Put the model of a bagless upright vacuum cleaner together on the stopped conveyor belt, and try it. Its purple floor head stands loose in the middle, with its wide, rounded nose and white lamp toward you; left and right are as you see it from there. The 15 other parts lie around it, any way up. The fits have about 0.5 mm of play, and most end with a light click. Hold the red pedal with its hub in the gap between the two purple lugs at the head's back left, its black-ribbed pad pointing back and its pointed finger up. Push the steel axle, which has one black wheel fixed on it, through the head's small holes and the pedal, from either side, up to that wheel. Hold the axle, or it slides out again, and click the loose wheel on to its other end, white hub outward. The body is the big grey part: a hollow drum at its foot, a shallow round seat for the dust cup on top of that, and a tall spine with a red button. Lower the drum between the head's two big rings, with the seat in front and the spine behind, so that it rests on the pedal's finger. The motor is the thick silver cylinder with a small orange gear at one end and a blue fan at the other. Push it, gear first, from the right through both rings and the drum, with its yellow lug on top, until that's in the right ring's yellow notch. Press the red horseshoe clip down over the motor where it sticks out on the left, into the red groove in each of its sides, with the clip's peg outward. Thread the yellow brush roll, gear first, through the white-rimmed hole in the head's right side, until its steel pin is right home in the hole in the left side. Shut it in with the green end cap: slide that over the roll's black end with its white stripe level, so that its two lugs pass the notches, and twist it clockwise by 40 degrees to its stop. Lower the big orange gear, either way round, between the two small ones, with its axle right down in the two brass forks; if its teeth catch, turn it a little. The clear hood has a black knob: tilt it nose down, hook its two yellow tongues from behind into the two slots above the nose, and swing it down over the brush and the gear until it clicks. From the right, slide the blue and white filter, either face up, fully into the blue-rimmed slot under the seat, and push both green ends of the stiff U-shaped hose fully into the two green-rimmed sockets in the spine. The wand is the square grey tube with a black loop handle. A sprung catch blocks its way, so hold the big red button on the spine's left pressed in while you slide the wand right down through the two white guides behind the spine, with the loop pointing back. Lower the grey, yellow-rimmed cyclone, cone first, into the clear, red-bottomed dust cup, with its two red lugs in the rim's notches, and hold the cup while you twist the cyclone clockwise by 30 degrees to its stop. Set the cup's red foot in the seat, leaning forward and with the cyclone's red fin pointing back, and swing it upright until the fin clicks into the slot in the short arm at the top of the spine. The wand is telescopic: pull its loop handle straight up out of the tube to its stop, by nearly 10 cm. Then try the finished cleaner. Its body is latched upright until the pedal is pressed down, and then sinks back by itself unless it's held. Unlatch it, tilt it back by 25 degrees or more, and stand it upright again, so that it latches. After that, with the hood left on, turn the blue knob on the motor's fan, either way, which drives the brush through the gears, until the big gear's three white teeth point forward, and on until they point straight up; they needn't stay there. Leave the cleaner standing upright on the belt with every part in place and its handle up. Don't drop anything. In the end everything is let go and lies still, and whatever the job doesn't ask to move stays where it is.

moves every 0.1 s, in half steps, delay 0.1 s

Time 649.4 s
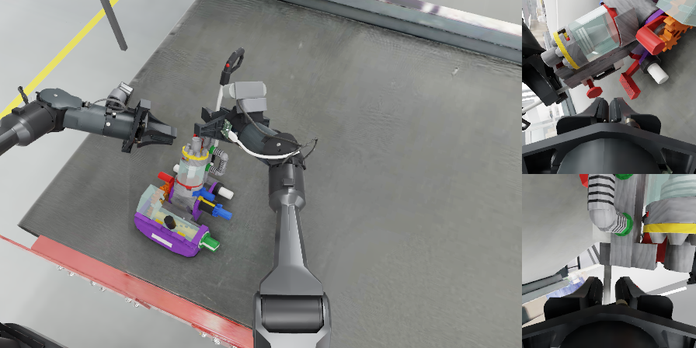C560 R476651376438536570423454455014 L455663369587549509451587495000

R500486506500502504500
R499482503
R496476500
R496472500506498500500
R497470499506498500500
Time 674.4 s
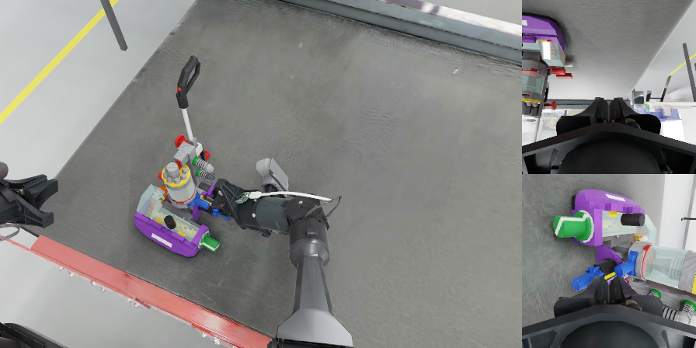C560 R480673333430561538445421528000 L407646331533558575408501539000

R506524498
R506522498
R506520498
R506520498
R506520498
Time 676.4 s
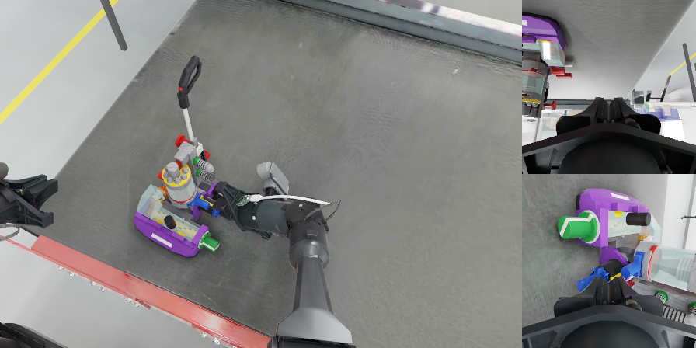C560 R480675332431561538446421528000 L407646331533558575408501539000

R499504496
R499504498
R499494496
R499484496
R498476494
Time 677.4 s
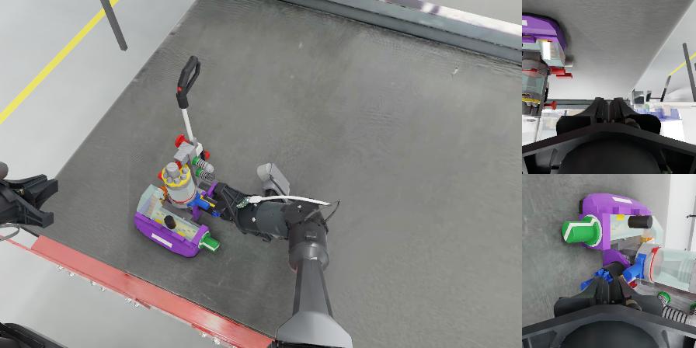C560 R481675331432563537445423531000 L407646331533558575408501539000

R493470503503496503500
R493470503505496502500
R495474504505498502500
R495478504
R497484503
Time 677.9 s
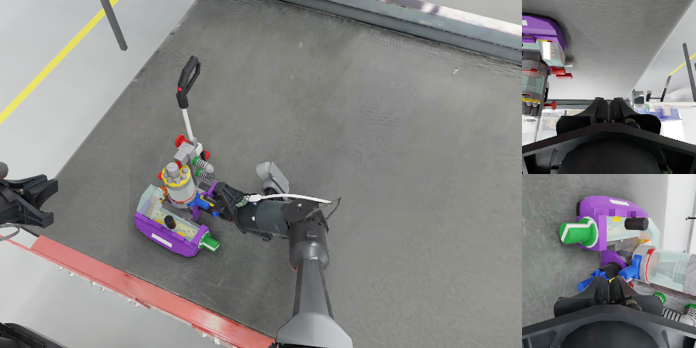C560 R480673331431563537445422529000 L407646331533558575408501539000

R497492503
R499496503
hold
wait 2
R509492495500500500540 L500500500500500500540
R519482488500500500540 L500500500500500500540
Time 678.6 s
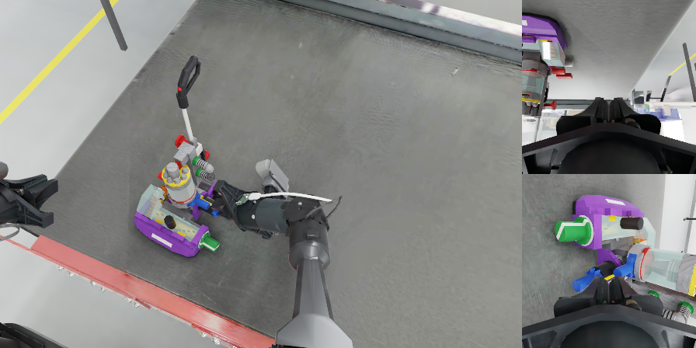C560 R480672331431562537445422529011 L407646331533558575408501539011

R535476478503502497528 L500500500500500500529
R547476471503504490509 L500500500500500500509
R557486459506506481500
R563494451506508472500
R569498446509512467500
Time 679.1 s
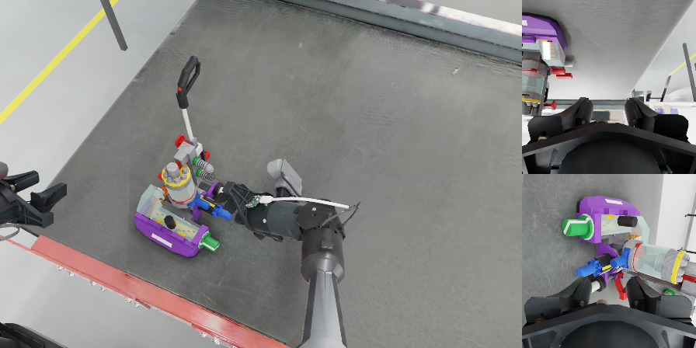C560 R487664326434564541442423526039 L407646331533558575408501539039

R577500449511514462500
R564506465508512469500
R566508464508512469500
R572508460509514467500
R565512469508514469500
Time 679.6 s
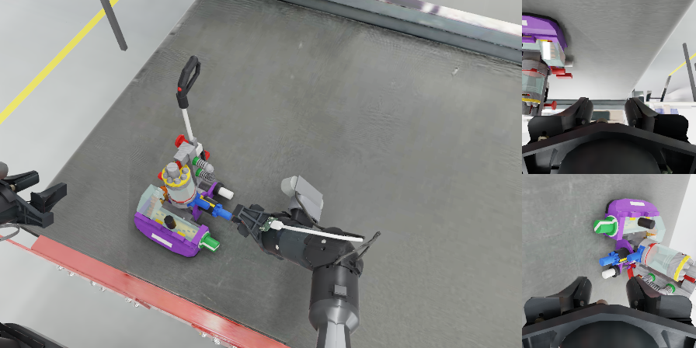C560 R497660316449571549429433524039 L407646331533558575408501539039

R572508469509514467500
R578508464510516464500
R570510471508516469500
R575510472509516467500
R582508469510518464500
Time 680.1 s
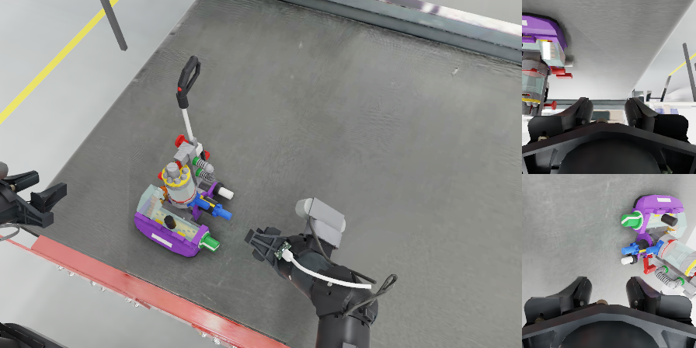C560 R508656306467575558419446523039 L407646331533558575408501539039

R576510473509516467500
R580508474510516464500
R587504469511518462500
R579508477511516466500
R583504475510516464500
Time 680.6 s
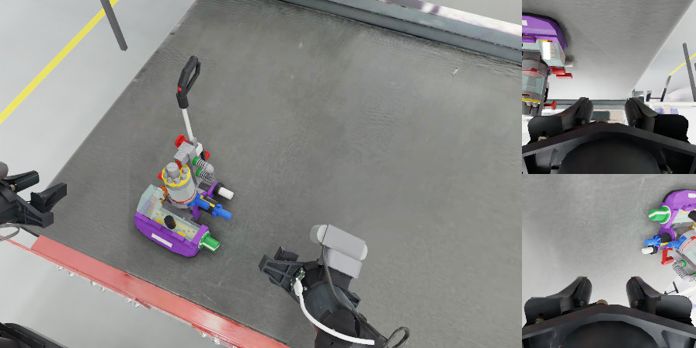C560 R518653298484575564412459525039 L407646331533558575408501539039

R588502473513516461500
R580502480510514464500
R586500478511516462500
R593498473512516459500
R584500479512514463500
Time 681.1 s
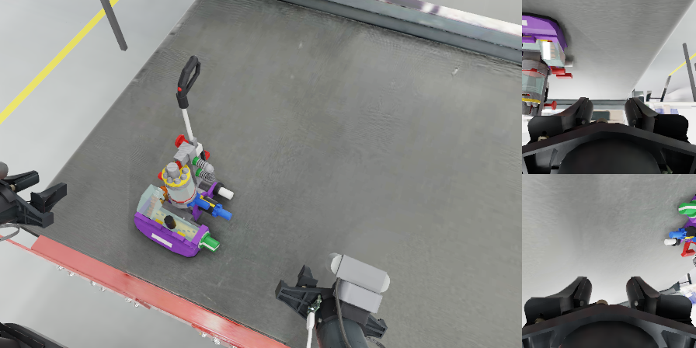C560 R529650288503570571408474529039 L407646331533558575408501539039

R583498481510514464500
R577498484509514467500
R576498486509514469500
R569498491509514473500
R559502499506512481500
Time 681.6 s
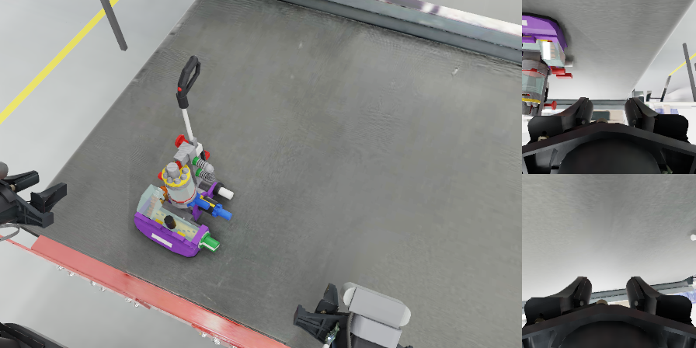C560 R537647282517564575406488531039 L407646331533558575408501539039

R556504500504512481500
R553506499503512484500
R553506499503514484500
R553506499503514484500
R553506499503514484500
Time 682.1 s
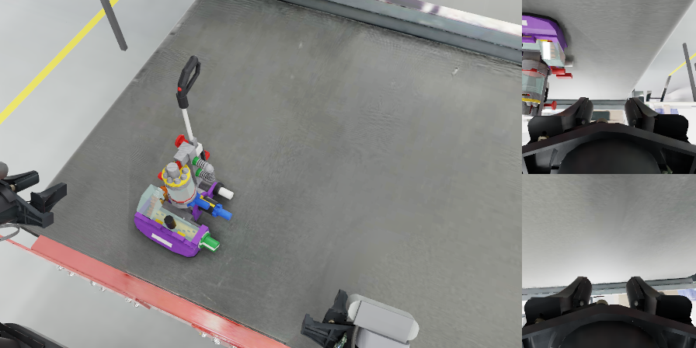C560 R540646280522561577406493532039 L407646331533558575408501539039

R555506498503512484500
R553506499503512486500
R548510503502512489500
R543512505499512492500
R541514506497512493500
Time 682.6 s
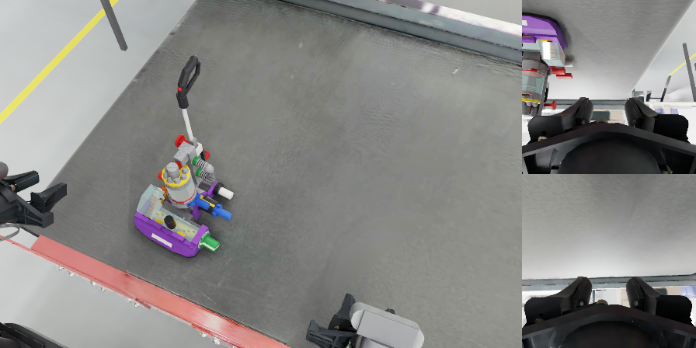C560 R542645279525558578406496533039 L407646331533558575408501539039

R541514506497512493500
R541512506497512493500
R536510505498510494500
R527508505500508496500
R519504504500506496500
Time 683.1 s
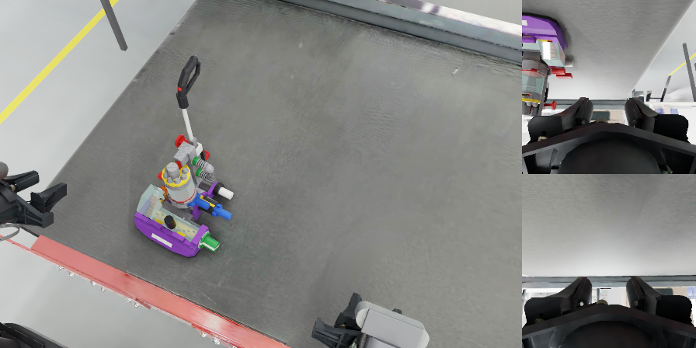C560 R546645279529557577407499536039 L407646331533558575408501539039

R511500502
R504498500
hold
hold
hold
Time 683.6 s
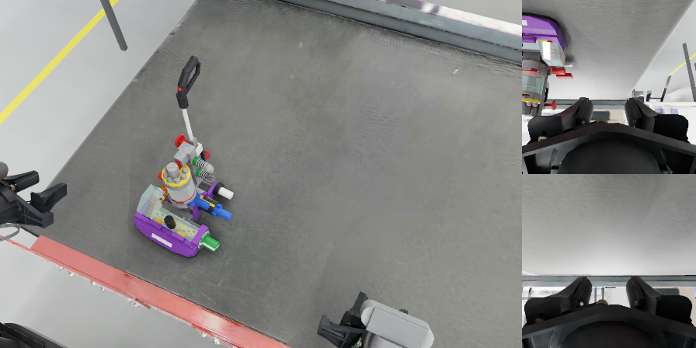C560 R548646279532556576408500538039 L407646331533558575408501539039

hold
hold
hold
hold
hold
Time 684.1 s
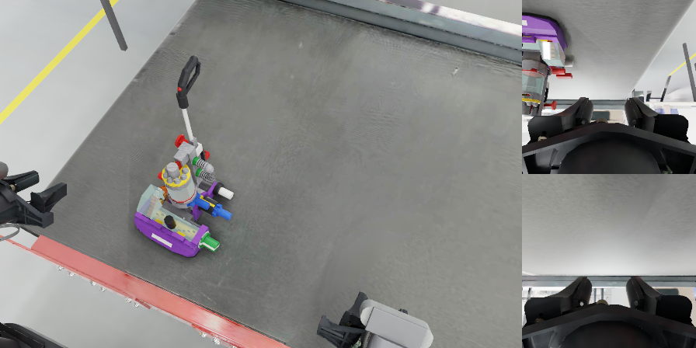C560 R548646279531556576407500538039 L407646331533558575408501539039

hold
hold
hold
hold
hold
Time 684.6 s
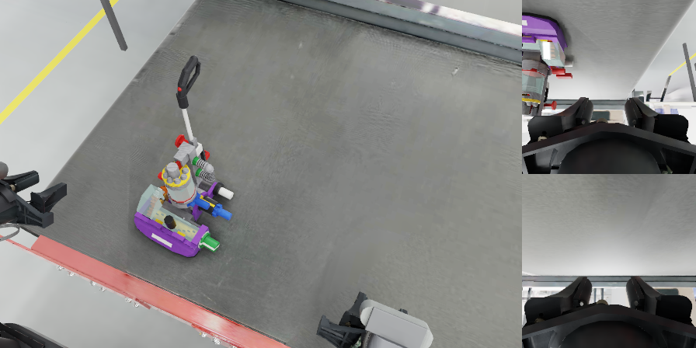C560 R548646279531556576407500538039 L407646331533558575408501539039

done
